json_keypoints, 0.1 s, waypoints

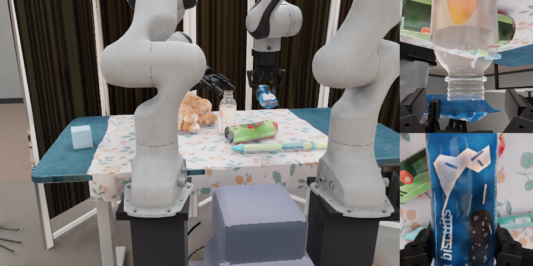R 381 -87 189, 2 -1 -100, -2 -100 1, 48. L 541 44 176, -55 -71 -43, 79 -62 2, 73. Camera -906 119 458, 95 2 -30, 2 -100 -1
{"right": {"points": [378.1, -85.8, 309.3, 381.2, -53.0, 189.0, 380.1, -121.2, 189.7]}, "left": {"points": [607.3, 129.4, 227.2, 577.3, 14.9, 176.8, 504.3, 72.4, 175.3]}}

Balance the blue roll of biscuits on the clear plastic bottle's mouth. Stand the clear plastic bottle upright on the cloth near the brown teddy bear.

{"right": {"points": [447.2, -31.3, 334.0, 444.1, -7.6, 213.1, 452.4, -63.1, 215.0]}, "left": {"points": [610.3, 172.0, 256.9, 579.3, 57.5, 206.7, 506.2, 115.5, 206.2]}}
